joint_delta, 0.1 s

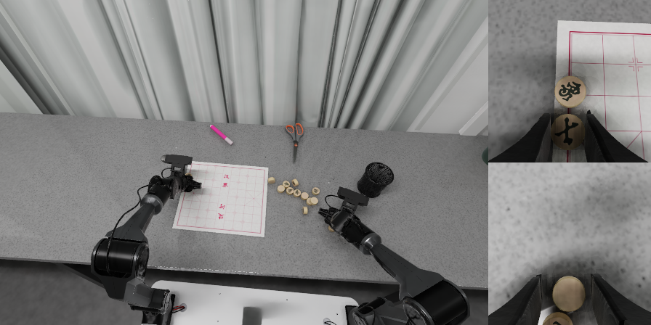R joints 28 78 -44 -30 46 67, 281 -251 23, 43 -18 -88, -39 -92 0, 38. L joints -3 88 -53 -2 23 0, 388 282 27, 56 -2 -83, -5 -100 -1, 25. Camera -116 43 905, 56 3 -82, 6 -100 0

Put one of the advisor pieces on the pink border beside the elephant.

R498501514499486508499 L501503501490496500493
